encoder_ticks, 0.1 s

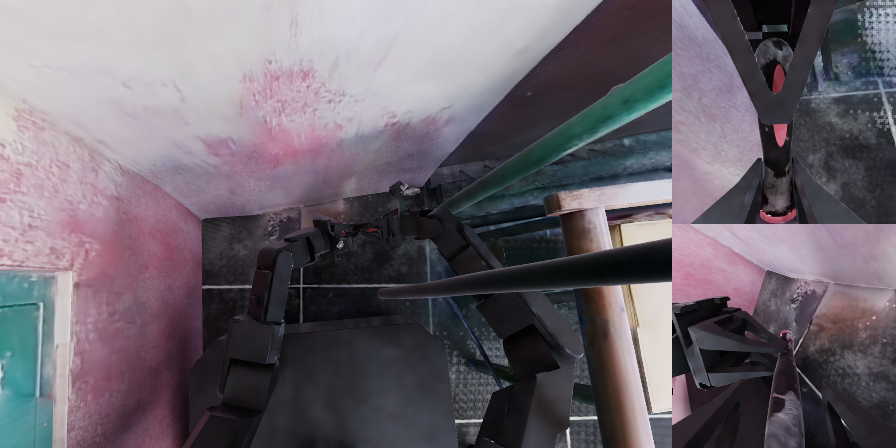R joints -31 39 51 -75 -95 15 54, 429 -149 247, 9 80 -60, 36 -59 -73, 60. L joints 18 9 -11 73 -46 -62 8, 432 -104 224, 30 -84 -45, -93 -15 -34, 22. Camera 306 -11 1138, 15 -6 -99, -8 -100 4
1699,2495,2626,1190,966,2215,2663,60,2250,2150,1918,2877,1529,1346,2135,22

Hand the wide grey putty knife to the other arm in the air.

1699,2495,2626,1190,966,2215,2663,16,2250,2150,1919,2877,1529,1346,2135,0
